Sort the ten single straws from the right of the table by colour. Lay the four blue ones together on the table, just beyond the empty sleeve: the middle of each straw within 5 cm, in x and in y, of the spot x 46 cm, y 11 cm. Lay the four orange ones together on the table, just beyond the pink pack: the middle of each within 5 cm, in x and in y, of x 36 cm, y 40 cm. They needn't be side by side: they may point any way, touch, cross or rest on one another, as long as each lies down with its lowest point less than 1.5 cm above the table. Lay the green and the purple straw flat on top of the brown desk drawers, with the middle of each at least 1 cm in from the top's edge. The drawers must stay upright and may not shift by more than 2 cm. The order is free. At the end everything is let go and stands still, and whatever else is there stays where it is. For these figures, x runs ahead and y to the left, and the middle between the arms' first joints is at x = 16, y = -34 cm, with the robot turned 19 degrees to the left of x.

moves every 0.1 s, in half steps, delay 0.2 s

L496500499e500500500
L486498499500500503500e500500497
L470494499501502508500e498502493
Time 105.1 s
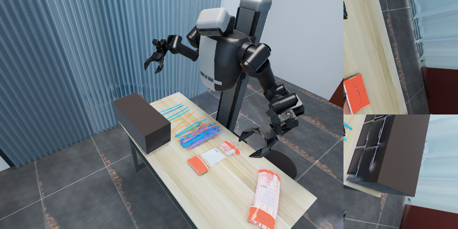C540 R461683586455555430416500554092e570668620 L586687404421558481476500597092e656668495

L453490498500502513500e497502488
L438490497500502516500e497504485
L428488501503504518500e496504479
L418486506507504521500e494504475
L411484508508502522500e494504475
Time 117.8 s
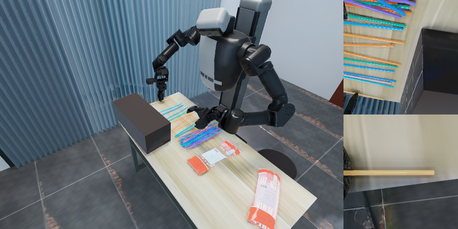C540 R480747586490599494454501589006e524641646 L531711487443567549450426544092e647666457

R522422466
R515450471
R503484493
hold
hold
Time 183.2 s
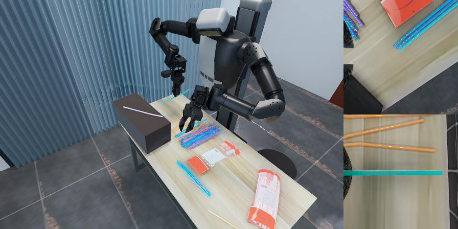C540 R510705547492600495442499581006e485614625 L520700448472596491404472505020e615642422

R491438505
R493476497
hold
hold
hold
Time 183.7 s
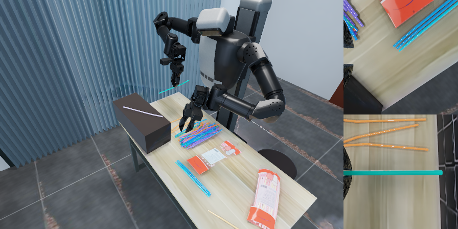C540 R509689549490599493442500581006e491608633 L520700448472596491404472505020e615642422

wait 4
R489502494500502500494e495500496
R464508481499514502494e487500484
R426518461499528502494e474504469
R395524442496540502494e463508453
R372526426493550502494e458514441
R360528416492556501494e455522431
R356530408489562501494e458532425
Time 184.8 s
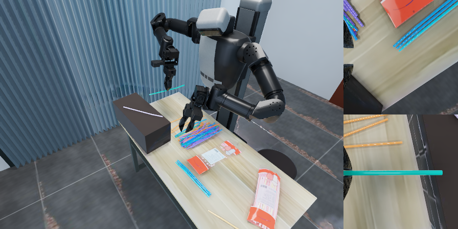C540 R488693538486599493466502594006e485610625 L520700448472596491404472505020e615642422

R360530409484564500494e464540423
R375532416484560497494e474544428
R390532430485556496494e481546431
R413530446488550496494e488544442
R439528464491540495494e494536457
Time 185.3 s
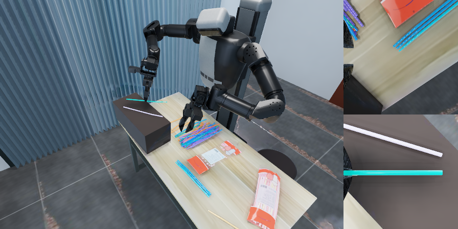C540 R454699516482598489519514597006e477618609 L520700448472596491404472505020e615642422

R466520478495524496494e498522473
R486512492498510499494e499510489
R497506497
R499504502
hold
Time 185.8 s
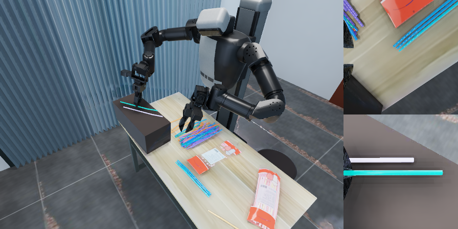C540 R446702511482598489538517591006e476623601 L520700448472596491404472505020e615642422

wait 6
R500512500
R500524500
R503520503501498498514
R502508501501498498508
R501500498500500500506
hold
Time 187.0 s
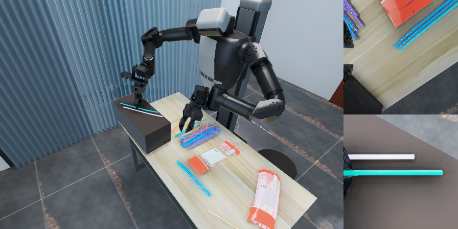C540 R446706512482598489538517591012e476625601 L520700448472596491404472505020e615642422

hold
hold
R501482498
R501464498
R519434502499500502508
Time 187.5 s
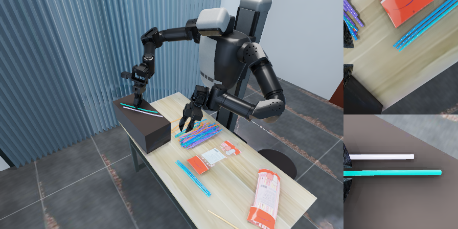C540 R446706512482598489538517591013e476624602 L520700448472596491404472505020e615642422

R538416507499500502508
R567416513497498500506
R583424518
R587434519
R581436514e497464507
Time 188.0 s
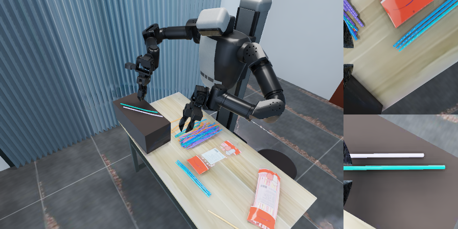C540 R459688515483598489538517591020e476619605 L520700448472596491404472505020e615642422

R545462508e496470502
R513484503
R499500504
hold
hold
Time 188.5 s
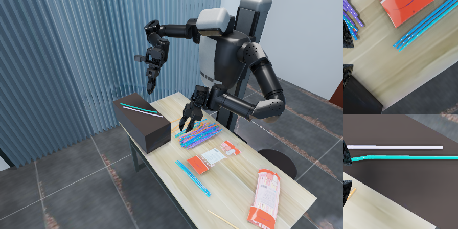C540 R469681517482598488537518591020e476615607 L520700448472596491404472505020e616642422

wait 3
L497502500499502502500e503500500
L492508501498506506500e512502502
L485516503498512512500e522506505
L482526506497518516500e533508506
L483532512499524520500e542506508
L490536525501528521500e548504510
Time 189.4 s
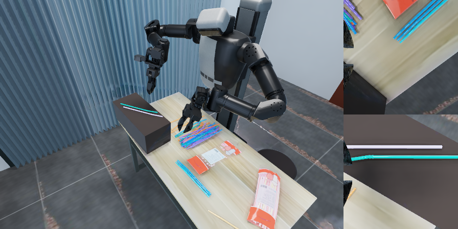C540 R469681517482598488537518591020e476615607 L516702450462592492408464515020e619642422

L498538537504532521500e550502512
L507538555508536522500e551500513
L521536563512536520500e551496513
L536534573516536518500e548492510
L549528580519534515500e545488511
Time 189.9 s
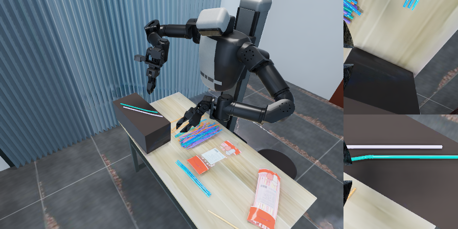C540 R469681517482598488537518591020e476615607 L515709463443581513427443539020e631642425

L560524579520532511500e539488508
L562516573521528509500e533488506
L558510559519522505500e526488506
L549506544516516503500e519490505
L528504525509510502500e512494502
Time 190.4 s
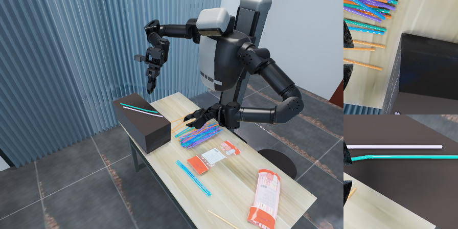C540 R469681517482598488537518591020e476615607 L528713483442569544447428545020e640640427

L513506506e504498501
L503502500
hold
hold
hold
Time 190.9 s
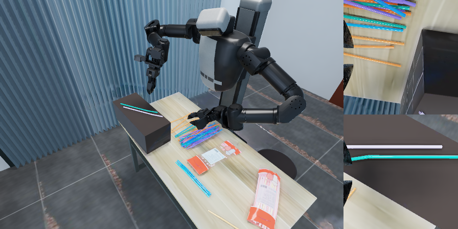C540 R469681517482598488537518591020e476615607 L531713487444567549450425544020e642639427

hold
R503516497502496501500e499506494
R517564491507480503500e498522483
R544628487514458508500e498542470
R584684498521438506500e502562463
R626714519523426500500e507572462
R656714545522420495500e513574467
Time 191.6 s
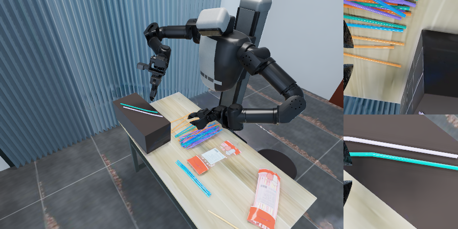C540 R476701514478597490509513599020e476622603 L531713487444567549450426544020e642639427

R670692569520422491500e517570473
R654648577517436488500e518558478
R605592561512458492500e513538487
R544538528505484497500e506516492
R509510505
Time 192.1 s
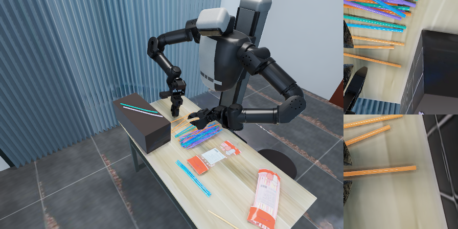C540 R511742527489599494452500588020e479635597 L531713487444567549450426544020e642639427

hold
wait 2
R501512498500496500500
R501524498500494500500
R502526501
R503522503
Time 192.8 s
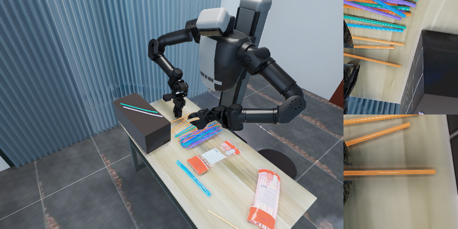C540 R512745527489599494450500586020e479637595 L531713487444567549450426544020e642639427

R503516503
R503512503
R503508503500498500480
R503504503500498500480
R503502503500500500486
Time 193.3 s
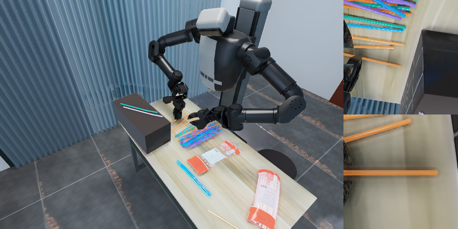C540 R512748527489599494449500586014e480638594 L531713487444567549450426544020e642639427

R503502500500500500495
R504502501500500500495
R503502503501500498495
R503484503
R502466501
R509432492493496497495
R515408484486494492494
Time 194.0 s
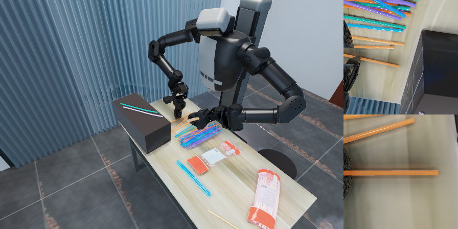C540 R513746528490599495449499586006e480637596 L531713487444567549450426544020e642639427

R510438488491496495494
R498476490
R498496499
hold
hold
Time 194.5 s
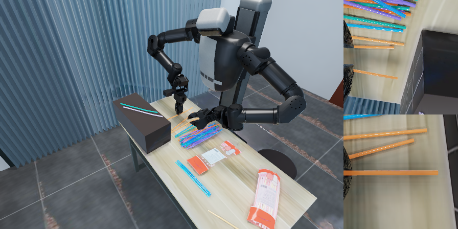C540 R515734526494599489447506584006e478632600 L531713487444567549450426544020e642639427

hold
R504496485495498496494e500500500
R523490455484490487494e502504501
R543476417471484479494e505512504
R561460395463480470494e508518506
R572442391459476465494e509520508
R569426401458478463494e511518509
R558422421461482466494e511516512
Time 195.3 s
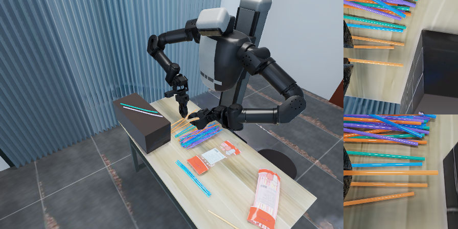C540 R529726506518592465438539569006e480634601 L531713487444567549450426544020e642639427

R543432447470486473494e510514510
R524456470483492483494e506508505
R507482488493498492494e503504503
R500496497
hold
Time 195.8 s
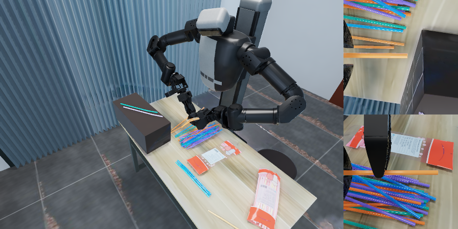C540 R539712494540576449442564550006e481637603 L531713487444567549450426544020e642639427

hold
hold
L500500500500500500479
L500500500500500500479
L500500500500500500486
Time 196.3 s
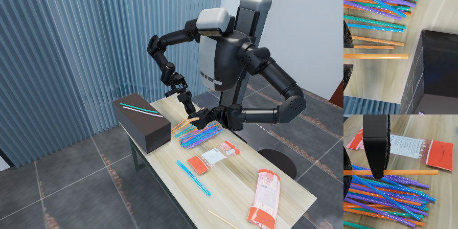C540 R539712494540576449442564550006e481637603 L531713487444567549450426544014e642639427

L500500500500500500495
L500500500500500500495
L500500500500500500495
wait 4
R500500500500500500514
R500500500500500500508
R500500500500500500506
hold
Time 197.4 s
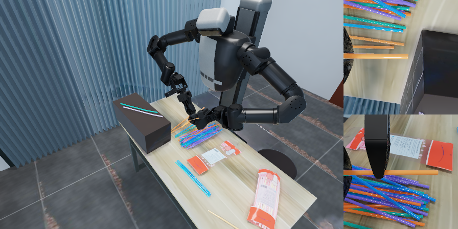C540 R539712494540576449442564550012e481637603 L531713487444567549450426544005e642639427

hold
hold
R487476516500500500527
R474452533500500500527
R477462520499500502520
R490484502497500503508
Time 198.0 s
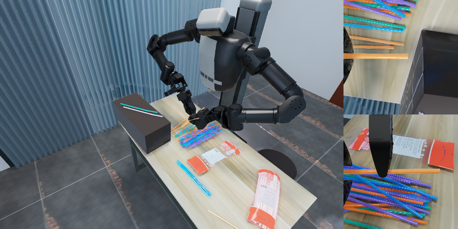C540 R537708498541576450443565551032e481636605 L531713487444567549450426544005e642639427

R503496500
hold
hold
hold
L497506488498496499495e500500500
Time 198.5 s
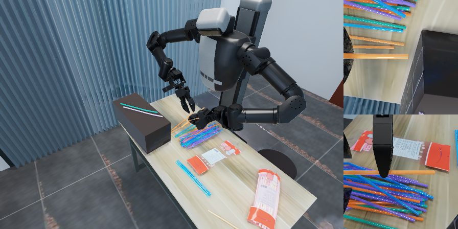C540 R536706498540576449442565550039e481633608 L531713487444567549450426544005e642639427

L485518452495488496495e497502500
L471534402492478491495e496504499
L462546349489466488495e493506499
L460550304484456487495e493506499
L470552266483446483495e490508500
L487546238485438483495e489510501
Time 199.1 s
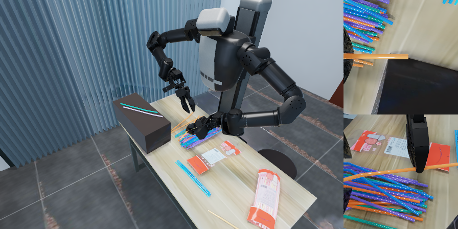C540 R536706498540576449442565550039e481633608 L526721464441574533437432538005e641640427

L512538220487432484495e487510500
L545530213491428483495e487510500
L576522223495424483495e487510500
L604514240498422486495e487510500
L629512272503424487495e487510500
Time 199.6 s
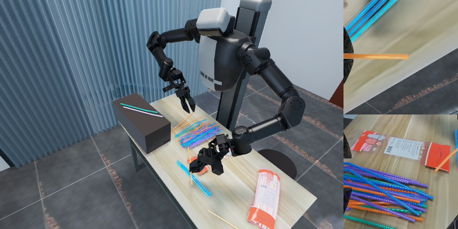C540 R536706498540576449442565550039e481633608 L531732397448585492415448500006e638642427

L645512309509426489495e487508500
L651512347512428492495e489508501
L645514383512436494495e490508500
L629514419512444497495e492506501
L611514445511454499495e493504499
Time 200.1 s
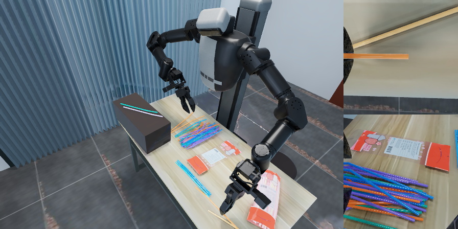C540 R536706498540576449442565550039e481633608 L566737348472591471428460443006e636644427

L579510466510468500495e494504501
L545506482506480502495e496502499
L513500493502492501495e500500500
hold
hold
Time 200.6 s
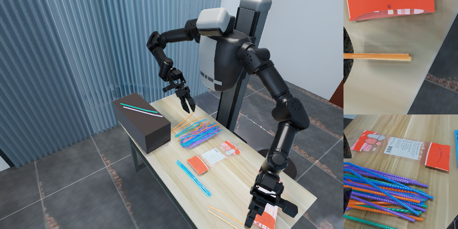C540 R536706498540576449442565550039e481633608 L587740338482594471449466421006e634645428

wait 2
L498510499
L498522499
L499522502
L499522502
L498524499
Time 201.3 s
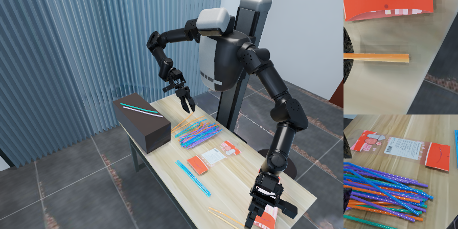C540 R536706498540576449442565550039e481633608 L587743338482594471449466421006e632646428

L499520502
L497510500502500501514
L498500499499500502509
L498500499499498502507
hold
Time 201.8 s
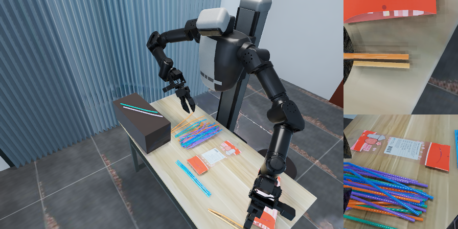C540 R536706498540576449442565550039e481633608 L587746338482594471449466421012e629648428

hold
hold
hold
L500482500
L500464500
L493436518498502499508
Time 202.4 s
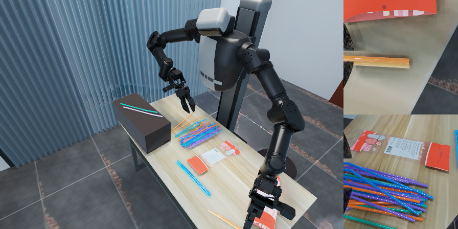C540 R536706498540576449442565550039e481633608 L586745338481594471450466421013e632646428

L486422537498502499508
L470422566500504500506
L464430584
L459434596e553494527
L461432594e541508533
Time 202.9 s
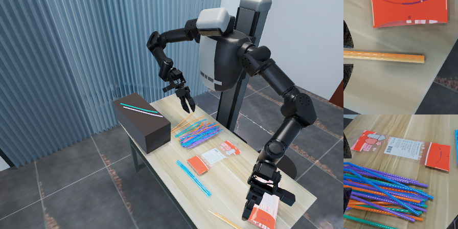C540 R536706498540576449442565550039e481633608 L582728349481594471451465420020e645640430

L456432593
L456430590
L456432593
L458432594
L460436588
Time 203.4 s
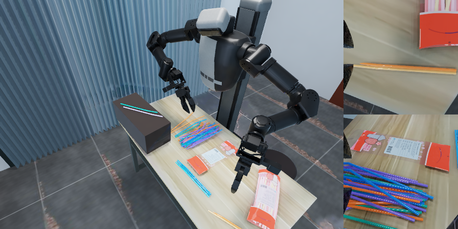C540 R536706498540576449442564550039e481633608 L572711372482594471450466420020e653638434

L462440580
L477466548
L489488517
hold
hold
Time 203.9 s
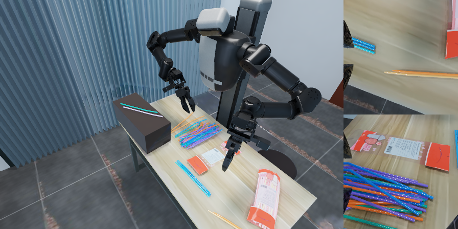C540 R536706498540576449442564550039e481632609 L566700386481594471449465421020e653636433

R475514518508502506500e501492508
R412546571522510523500e507474539
R342572640542520541500e518454576
R301570700554528551500e532440597
R307542722557530551500e543436596
R346514705552526541500e546446580
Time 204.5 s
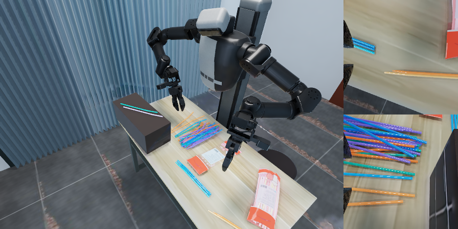C540 R513716518518592464437539567039e484627618 L566700386481594471449465421020e653636433

R410498635532516523500e532466549
R465496554511506509500e514486521
R492498509
hold
hold
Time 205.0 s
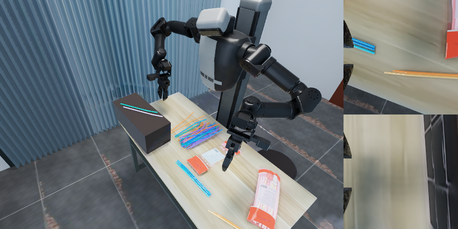C540 R485720553490599493444500583039e491617633 L566700386481594471449465421020e653636433

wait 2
L499502502e497500497
L495510509503500500500e496504499
L488522521507502501500e492514501
L484534533510504500500e491524505
L478546547514506501500e487532510
L470554560517506501500e481538511
